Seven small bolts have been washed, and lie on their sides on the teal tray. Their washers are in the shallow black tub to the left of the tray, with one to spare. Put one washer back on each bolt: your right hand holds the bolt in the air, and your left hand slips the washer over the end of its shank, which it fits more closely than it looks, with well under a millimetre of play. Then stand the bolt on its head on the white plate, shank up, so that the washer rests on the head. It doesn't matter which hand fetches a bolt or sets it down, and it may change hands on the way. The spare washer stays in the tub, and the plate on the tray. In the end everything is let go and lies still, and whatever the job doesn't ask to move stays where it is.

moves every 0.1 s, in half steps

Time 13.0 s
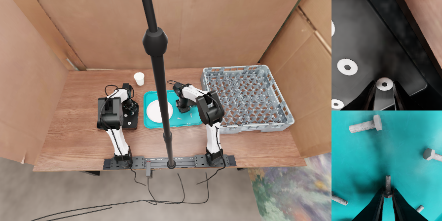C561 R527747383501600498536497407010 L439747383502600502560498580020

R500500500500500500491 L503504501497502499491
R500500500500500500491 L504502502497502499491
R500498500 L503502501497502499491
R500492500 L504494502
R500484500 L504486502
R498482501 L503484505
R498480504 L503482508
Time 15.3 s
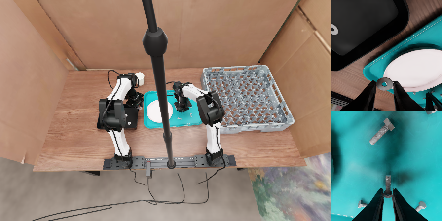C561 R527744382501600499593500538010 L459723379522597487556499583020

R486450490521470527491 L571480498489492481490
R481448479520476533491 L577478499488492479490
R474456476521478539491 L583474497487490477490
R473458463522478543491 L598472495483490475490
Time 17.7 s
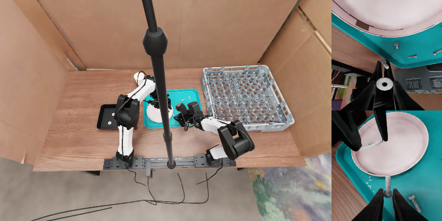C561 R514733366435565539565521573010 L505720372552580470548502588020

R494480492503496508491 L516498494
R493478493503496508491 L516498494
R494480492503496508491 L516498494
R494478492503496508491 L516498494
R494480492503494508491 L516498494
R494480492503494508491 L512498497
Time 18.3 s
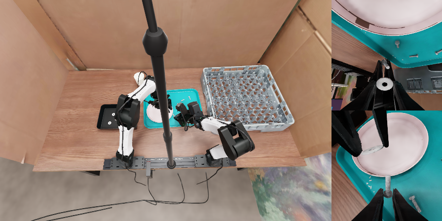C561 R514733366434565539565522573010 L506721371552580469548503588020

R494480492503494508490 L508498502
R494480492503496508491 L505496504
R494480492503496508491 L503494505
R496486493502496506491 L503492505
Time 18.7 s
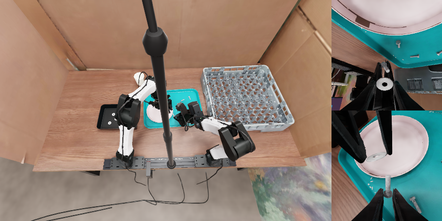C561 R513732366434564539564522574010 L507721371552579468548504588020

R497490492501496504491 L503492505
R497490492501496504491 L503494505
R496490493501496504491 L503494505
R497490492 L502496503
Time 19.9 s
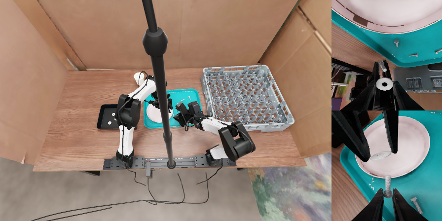C561 R513731365432563539563522574010 L507720371552579469548503588020

R499492496
R499496496
hold
hold
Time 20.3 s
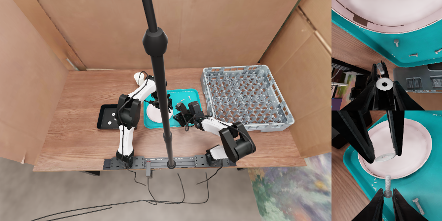C561 R512730365431562538562523575010 L507720371552579469548503588020

hold
R501502502 L495502503502500503490
R499504506502502499490 L492506506503500508490
R499504506 L490508507504500509490
R501504504 L489510505503500508490
R502506506 L489510502502500506490
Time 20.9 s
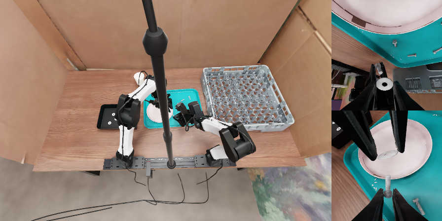C561 R512730365431562538562523575010 L507720372552580470548502588020

R502506506 L491510501502500506490
R502504506 L491510501502500506490
R502506506 L490510499500500507490
R502506506 L490510499500500507490
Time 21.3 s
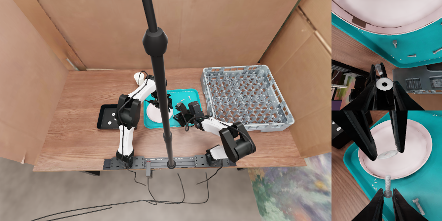C561 R512730365431562538562523575010 L507720372551580470548502588020

R502506506 L493510500
R502506506 L493508500
R502506506 L493508500
R503506505 L491508501
R502508503 L493508500
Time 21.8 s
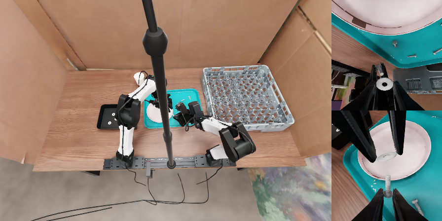C561 R512730366431561539562522575010 L507720372551581470548502588020

R502506503 L493508500
R501506502 L491508501
R501506502 L491508501
R501504502 L491508501
R501504502 L491508501
R501506502 L491508501
R501506502 L493508500
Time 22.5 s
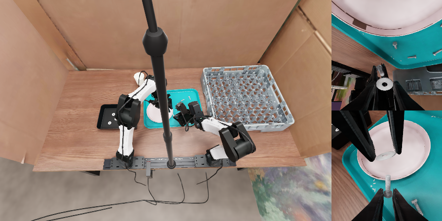C561 R512730366431561539562522575010 L506721372550581471548502588020

R501504502 L496506501
R501504502 L497504499
R501504502 L497504499
R501504502 L499504498
R501504502
R501504502 L499504498
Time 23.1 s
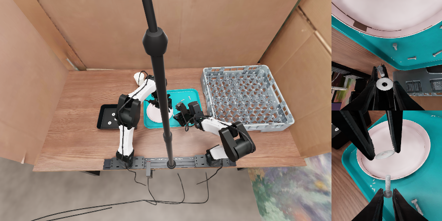C561 R513731366432562539563522575010 L506721373550582471548502588020

L499504498
L499504498
hold
hold
hold
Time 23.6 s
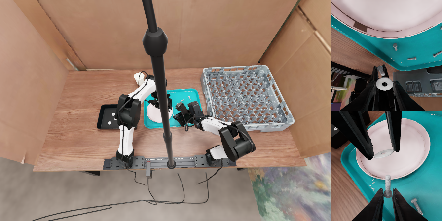C561 R513731366432562539563522574010 L506721373549582471548503588020

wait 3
R494492502494506509491 L502496496498500497490
R489484505490510514490 L507494496496500493490
R489486502488510515490 L508494494497500492490
R488486501485510517490 L508494497497500492490
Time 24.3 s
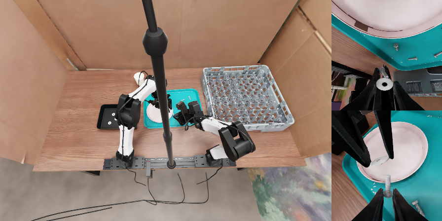C561 R512730367431560541566528570010 L506721372550581470548503588020

R486484500485510520490 L508494497498500494490
R485484496483508518490 L506494498498500494490
R486486493478510522490 L506494498498500494490
R486486493475512524491 L506494498498500494490
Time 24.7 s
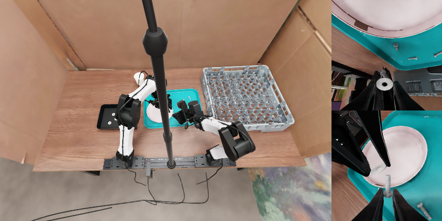C561 R511728368429557542568538563010 L506721372550581470548503588020

R486486493471514525491 L506494498498500494490
R489490491468516524491 L506494498498500494490
R490492492476510518491 L503496498
R491494494486506512491
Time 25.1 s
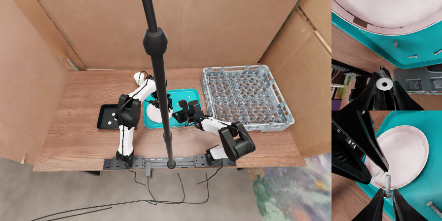C561 R510727368428555541569552551010 L507720372551580469548503588020

R493494493493500507491
R493496493496498505491
R493496493
R494496492
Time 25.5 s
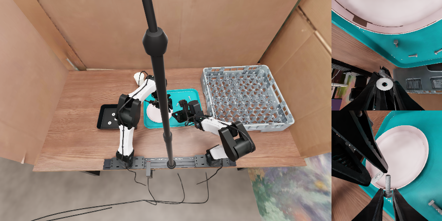C561 R510726368428555541569554549010 L507720372552580469548503588020

R493496493
R493496493
R493496493
R494496492
R494496492
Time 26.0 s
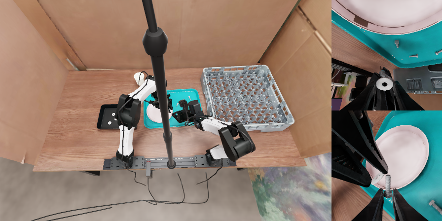C561 R510726368427555541568554549010 L507721371552580469548504588020

R493498493
R496498493
R496498493
R496498493
R496500493
R496498493
R496498493
R496498493
R496500493
R496500493
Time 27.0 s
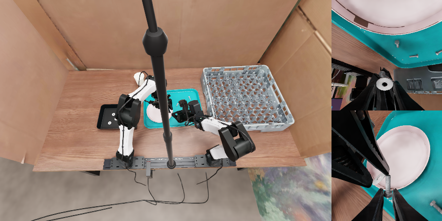C561 R509726368427555541568554549010 L507721371552580468548504588020

R496500493
R497500495
R493500490497494502491
R489500483495492503491
R490500485495492503491
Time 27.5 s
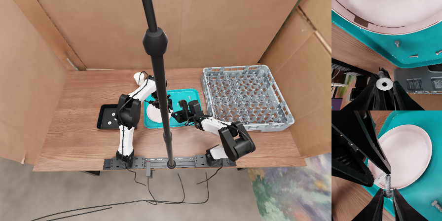C561 R509726367426554540567555550010 L507721371552580468548504588020

R491500487497494502491
R492500488497494502491
R493500490
R493500490
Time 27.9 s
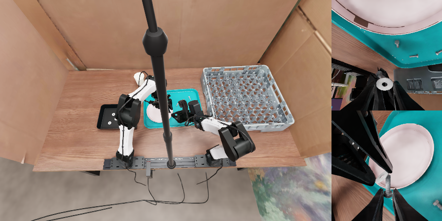C561 R509726367425554539566556550010 L507721371552580468548504588020

R494500492
R494500492
R496500493
R497500495
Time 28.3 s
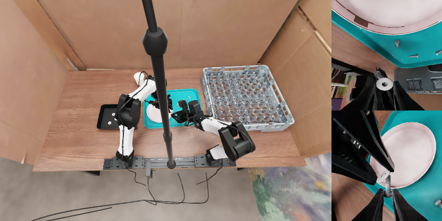C561 R508726366425554537565557550010 L507721371552580468548504588020

R497500495
R497500495
R497500495
R498500497
R498500497
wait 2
R499500498511492495491
R499500498522486490491
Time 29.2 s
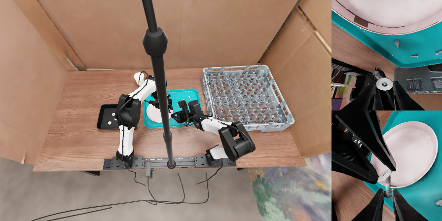C561 R508726366424554537565556552010 L507721371552580468548504588020

R499500498529480485491
R500502500534476482491
R500500500537476483491
R498498501538474482491
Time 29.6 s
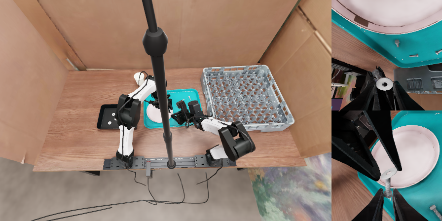C561 R508726366424554537562543565010 L507720371552580469548503588020

R498498501538474482491
R498498501541474482491
R499496506538476484491
R501496509535480484491
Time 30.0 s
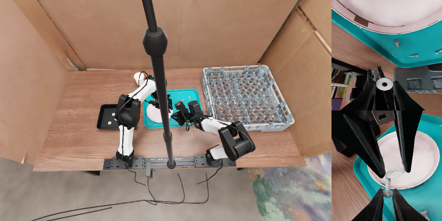C561 R509727365425555537557526578010 L507720371552580469548503588020

R502494513535484484491 L503500501
R506492520538488484491
R505492521532492486491 L503500501499500498490
R506488523533494488491 L504498502
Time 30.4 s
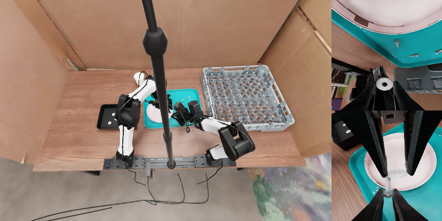C561 R509727366425555538552512584010 L507720371552580469548503588020

R506484527537494487491 L506498501498498497490
R504484524531494489491 L506498501
R502484521523496492491 L504498499
R501484519517500496491 L504498499
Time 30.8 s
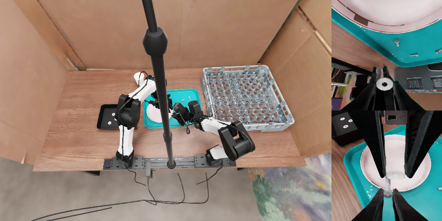C561 R510727367427555540549502587010 L507720371552579469548503588020

R500484517513502498491
R500484517512502499491
R498484516510502501491
R498484516510502501491
R498484516510502501491
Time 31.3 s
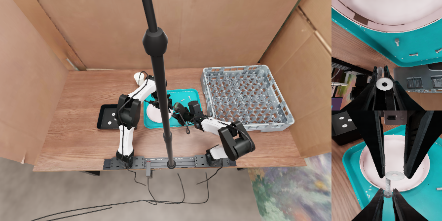C561 R510727368427555541549501587010 L507720371552579468548503588020

R498484516510502501491
R498484516510502501491
R498484516510500501491
R499484513510500501491
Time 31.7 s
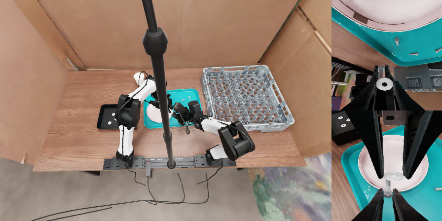C561 R510727368427555542550500587010 L507720371553579468548503588020

R498484511508500502491
R498484511507500503491
R498484511507500503491
R498484511507500503491
R497484509507500503491
R497484509507500503491
R498486511507500503491
R498484511507500503491
R498484508506500501491
